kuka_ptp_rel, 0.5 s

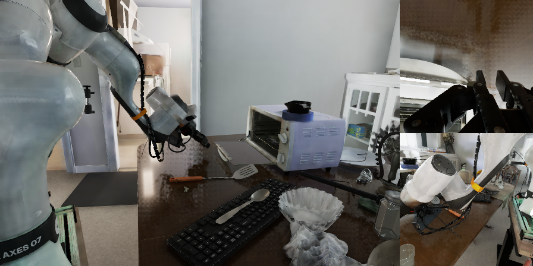R joints 76 57 -46 -105 -26 181 81, 630 426 44, 70 1 -71, -2 100 0, 21. Camera 93 -439 394, 49 83 -28, 86 -50 1

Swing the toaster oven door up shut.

PTP_REL {A1 -5.96, A2 2.87, A3 2.06, A4 6.16, A5 0.38, A6 -0.06, A7 -1.72}
GRIP(0.2)
